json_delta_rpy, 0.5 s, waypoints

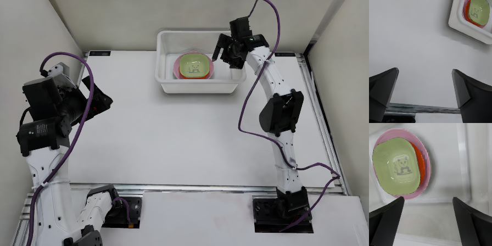R 584 -113 144, 61 16 -78, -15 -94 -31, 79. L 262 320 296, 81 -6 -59, 23 -88 41, 87. Camera -98 45 877, 46 1 -89, 1 -100 0

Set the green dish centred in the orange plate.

{"right": {"position": {"x": -29.5, "y": -63.1, "z": 45.6}, "rotation": {"roll": 0.2, "pitch": 0.6, "yaw": -3.0}, "grip": 0.92}, "left": {"position": {"x": -0.2, "y": -0.2, "z": -0.3}}}
